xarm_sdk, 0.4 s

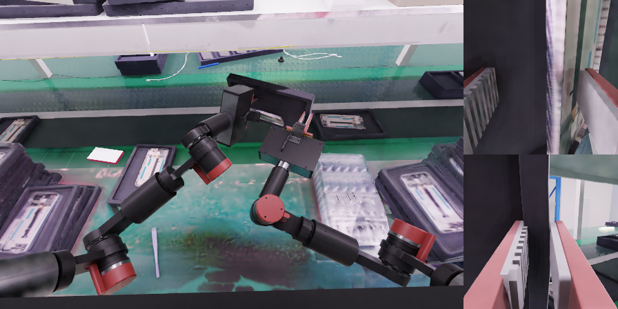R 572 -199 223, 84 -50 22, -51 -86 2, 11. L 645 -56 213, 80 -47 -37, -32 20 -93, 43. Base. Head 0 50. Camera 106 1 628, 65 1 -76, -2 -100 -3
right.set_servo_cartesian([571.6, -199.5, 223.1, 4.6, -77.0, 144.6])
right.set_gripper_position(130)
left.set_servo_cartesian([645.5, -55.9, 213.3, -112.0, 0.7, -120.5])
left.set_gripper_position(523)
base.move(0.0, 0.0, 0.0)
head.move(0.0, 49.9)

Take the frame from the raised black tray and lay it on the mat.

right.set_servo_cartesian([570.8, -198.0, 220.5, 5.3, -77.1, 144.1])
right.set_gripper_position(48)
left.set_servo_cartesian([639.3, -52.5, 194.7, -112.4, 1.0, -121.0])
left.set_gripper_position(365)
